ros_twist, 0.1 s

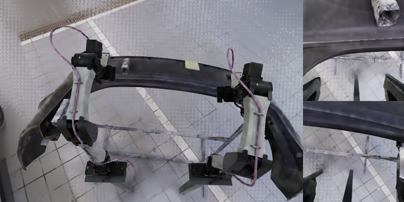R 277 -320 1414, 46 -1 -89, -1 -100 0, 90. L 380 262 1422, 45 1 -89, -4 -100 -3, 72. Camera -168 11 2097, 52 3 -85, 2 -100 -2

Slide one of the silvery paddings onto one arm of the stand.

right_twist: {linear: {x: 0.000, y: 0.000, z: 0.000}, angular: {x: 0.00, y: 0.00, z: 0.00}}
right_gripper: {position: 0.090}
left_twist: {linear: {x: 0.120, y: -0.068, z: 0.004}, angular: {x: 0.01, y: -0.06, z: 0.02}}
left_gripper: {position: 0.072}
